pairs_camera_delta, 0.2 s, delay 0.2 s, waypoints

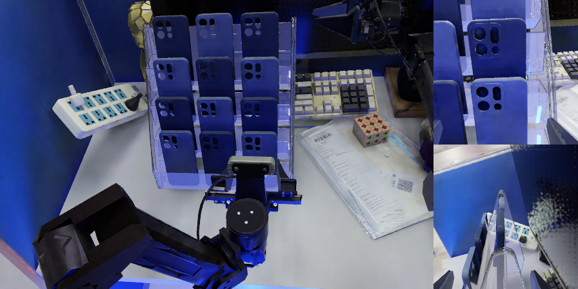R 193 -238 766, -99 -6 15, 16 -52 84, 63. L 74 38 773, 14 -73 67, 99 3 -17, 79. Camera 766, -12 -66 -74

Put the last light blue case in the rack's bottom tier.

done
